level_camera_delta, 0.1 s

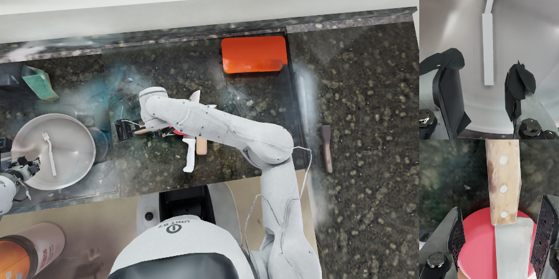R -121 892 111, -18 98 -5, -26 0 96, 48. L -519 880 -27, -9 92 38, 98 0 22, 25. Camera 972, 9 99 6, 100 -9 0

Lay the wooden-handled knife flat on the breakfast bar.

R502516503501500498499 L500500500500500500501
